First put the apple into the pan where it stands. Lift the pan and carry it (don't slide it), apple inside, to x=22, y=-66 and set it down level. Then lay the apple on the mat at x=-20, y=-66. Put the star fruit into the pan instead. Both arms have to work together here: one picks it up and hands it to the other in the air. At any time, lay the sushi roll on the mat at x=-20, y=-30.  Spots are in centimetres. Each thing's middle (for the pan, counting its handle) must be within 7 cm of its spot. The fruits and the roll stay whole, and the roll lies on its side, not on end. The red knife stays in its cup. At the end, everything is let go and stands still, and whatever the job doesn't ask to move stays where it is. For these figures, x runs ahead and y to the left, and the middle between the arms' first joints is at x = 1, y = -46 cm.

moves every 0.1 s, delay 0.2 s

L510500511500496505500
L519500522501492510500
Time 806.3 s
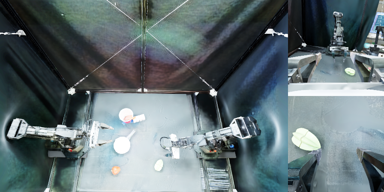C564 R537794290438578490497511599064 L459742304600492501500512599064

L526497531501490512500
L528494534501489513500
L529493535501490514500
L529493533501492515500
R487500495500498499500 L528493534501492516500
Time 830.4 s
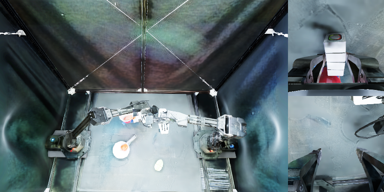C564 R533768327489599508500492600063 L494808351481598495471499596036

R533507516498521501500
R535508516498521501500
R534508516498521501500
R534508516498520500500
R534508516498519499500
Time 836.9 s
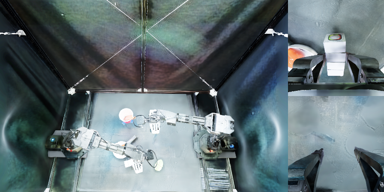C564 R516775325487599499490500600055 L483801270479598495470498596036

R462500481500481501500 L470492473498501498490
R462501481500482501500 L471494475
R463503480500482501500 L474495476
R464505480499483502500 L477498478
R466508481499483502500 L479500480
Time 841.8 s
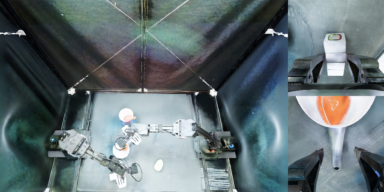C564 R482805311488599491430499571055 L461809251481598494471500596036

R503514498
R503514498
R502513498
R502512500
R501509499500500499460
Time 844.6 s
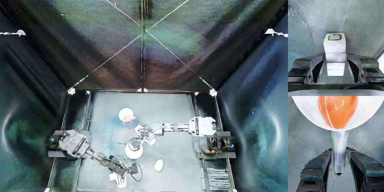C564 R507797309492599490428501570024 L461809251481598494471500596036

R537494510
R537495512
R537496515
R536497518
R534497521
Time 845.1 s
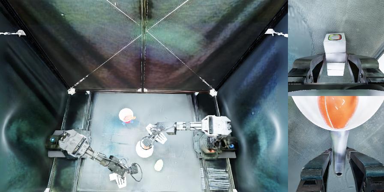C564 R523796311491599490428501570024 L461809251481598494471500596036

R533498523
R531499527
R530500529
R527499532 L504488502500500500521
R525500534 L509476503500500500521
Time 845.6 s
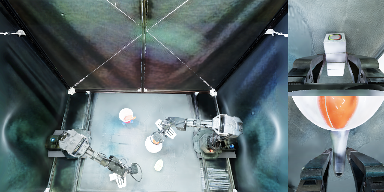C564 R539796320491599490428500569024 L461809251481598494471500596036

R523500535 L522469504500496498517
R521500535499503499490 L532467506500491496500
R514501525 L530474508500490496500
R513501527 L532479509501487495500
R513501531 L536483509501484494500
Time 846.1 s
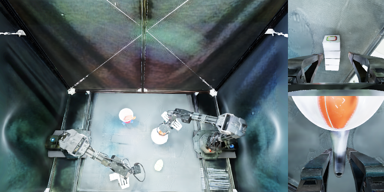C564 R549796334490599491429499570024 L467801251482598493467500594055

R515502539 L541485509501481494508
R514501543 L543486511501478493508
R513502542 L543488512502478493505
R513503541 L542488511502478493500
R512505538 L541489510502480493500
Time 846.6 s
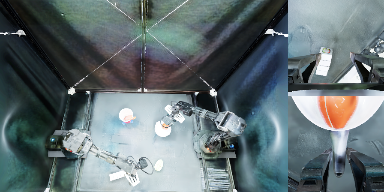C564 R556796347491599490428500570024 L482795252492599491444503583063

R511507536 L538489510501481494500
R510510532 L535490511501484494500
R508512528 L532490510501486495500
R506514523 L529492510501488496500
R505515519 L526493510501489496500
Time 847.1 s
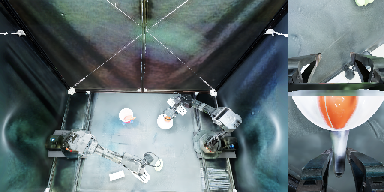C564 R561799360491599490429501570024 L497792253502600492424507565063

R503512513 L518494510501492497500
R502510509 L514496509501494497500
R501510507 L513498510501495497500
R501511506 L514499509501495498500
R502508505 L511497509501495498500
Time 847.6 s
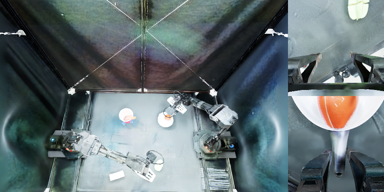C564 R562804365491599490429500570024 L504792254506600493418509556063

R503509504 L509499509501496498500
R504510503 L507500509501496498500
R504512502 L507502508500496498500
R504511501 L506501508500496498500
R504508501 L504500508501497499500
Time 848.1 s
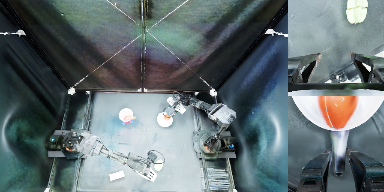C564 R561807366490599491429499570024 L506794254508599494416510553063

R504505501 L502500509501497500500
R504504501 L501499509
R504504501 L502497509
R504503501 L502497510
R502501501 L502497509
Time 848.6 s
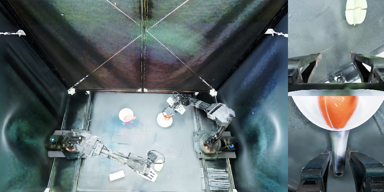C564 R561809366490599491429500571024 L507795254509599494415511551063

L501498508
L500498505
L500497502
L501496500
L500497499
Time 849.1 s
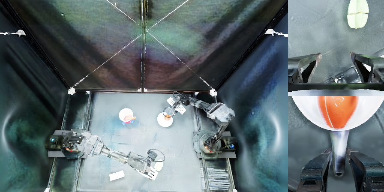C564 R562809366491599490430500571024 L507796256509599495414510550063

L501496499
L501497500
L501497500
L501497499
L500497499
L501498499
hold
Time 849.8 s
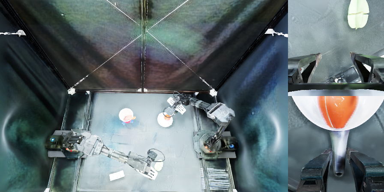C564 R562809366491599490430501571024 L507795256509599495414510550063

hold
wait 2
R500486500500500500523 L512501505
R500472501500500500523 L524503509
R497465502503507499519 L530508513
R494466502506514498500 L530513515
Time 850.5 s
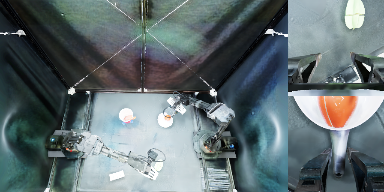C564 R563808365492599488429503571034 L510793256511599494414512550063

R491473499507518497500 L526515513
R487477497507518497500 L524515510
R486481495507519496500 L521517508
R486482496507519496500 L519517507
R486485495507519497519 L515519506
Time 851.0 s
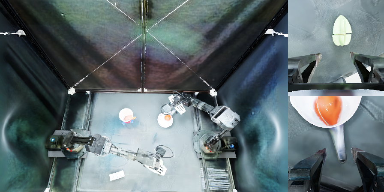C564 R562798364496600495451502587045 L522796262510599495414512549063

R486485496508519497519 L512520504
R485487496508519497511 L508521502
R484488495508519496500 L505521501
R485489494507519496500 L503520500
R485491494507519496500 L502521500
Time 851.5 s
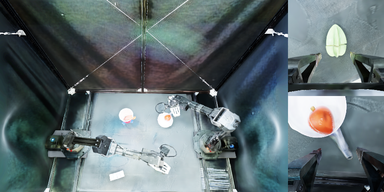C564 R559795362503600503479498598063 L527801264510599495414511549063

R485494494506519496500 L501515500
R485495494506519496500 L500512502
R485494494506519496500 L498511502
R485495494506519496500 L498511501
R485495493506519496500 L498510501
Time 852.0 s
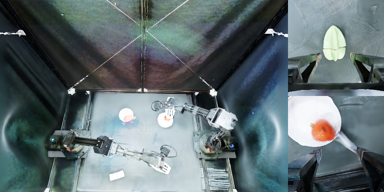C564 R554793358514599509516489598063 L529804264511599494414512549063

R484495493507519496500 L498510501
R484495492507519496500 L498507501500500501460
R483496491506519496500 L498505500500500500460
R485498492506518496500 L499503500500500500460
R487500494505515497500 L499502500500500501460
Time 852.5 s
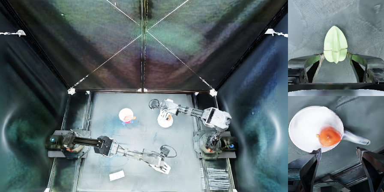C564 R550792354525596510546479586063 L529806264510599494414512550046

R488501495505511498500 L499501500500500500460
R491499497504506499500 L499502501500500500460
R493500499503505500500 L499502501
R495502501503506500500
R497504501504507499500 L499502501
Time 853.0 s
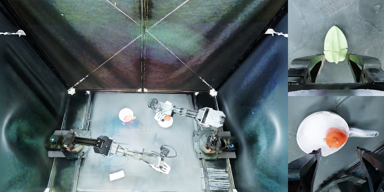C564 R548794351533594508561472574063 L529806264511599494414512550042

R497503502504507499500
R496501502503504500500
R495498502
R495497502
R494496502
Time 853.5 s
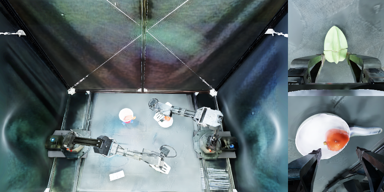C564 R548796351536593507567469567063 L529806264511599494414512550042

R495496502
R495496502 L499502501
R496497502
R496498500
R498498500 L499502501
R499498500 L499502501
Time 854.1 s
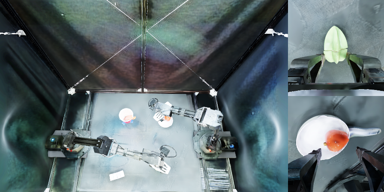C564 R547796352535593508568469567063 L529806264511599494414512550042

hold
L499502501
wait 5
R502506499 L499489502500501500490
R504513498 L499476505500502498490
R507518498 L499471509500506492490
R509520498 L502465513499510484490
R511520499 L505464515499511479490
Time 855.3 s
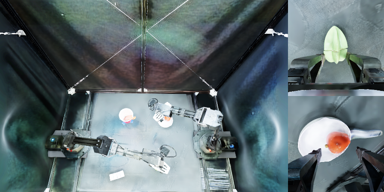C564 R547797352534594510568469567063 L528806264510599494415511551041

R511521499 L505467516499510478490
R512521500 L504473516500510478490
R512521500 L504475516501510478490
R511516501 L503477515502509478490
R510512501 L503478514502509478490
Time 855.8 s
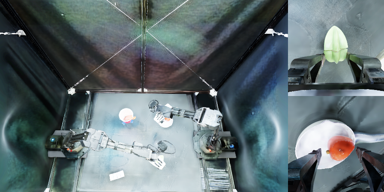C564 R548802351532594511568470567063 L528798271532594491429530564041

R509509501 L504478513503509477490
R509508500499501497500 L504479514504508477490
R508508499498501498500 L503481513505508478490
R507506500 L503480513506508478490
R504503501499501499460 L503482514507507478490
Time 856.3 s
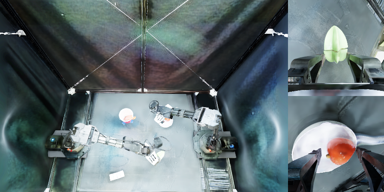C564 R549805351533594510567469567063 L528792278560579488454546576041

R502502500500500499460 L503482514507506478490
R501501499500499499460 L503483513507506478490
R500501499500499500460 L503483513508505478490
R500501499500500500460 L503483514509505478490
R500500499500500500460 L503482514510505478490
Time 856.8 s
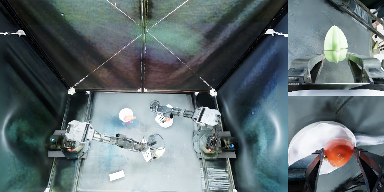C564 R550806352534594509568469567053 L528789283578562489475547585041

L502483514511504479490
L501483515511503479490
L501485515511502479490
L501487515511501480490
L501492515511500481490
